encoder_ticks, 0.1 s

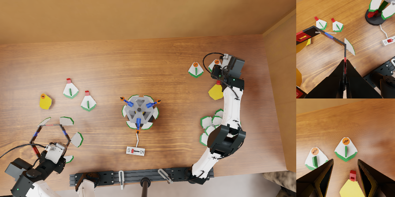R joints -19 134 111 -39 -2 -5, 537 -428 75, 48 -12 -87, -23 -97 0, 56. L joints 56 67 58 -80 34 88, 171 342 184, 49 -27 -83, -51 -86 -2, 4. Camera 271 -28 1115, 12 -2 -99, -4 -100 1
1837,3569,3310,1606,2024,1986,56,2688,2806,2709,1138,2434,3047,4

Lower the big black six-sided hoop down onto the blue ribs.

1837,3569,3310,1606,2024,1986,56,2555,2752,2802,1077,2423,2873,0
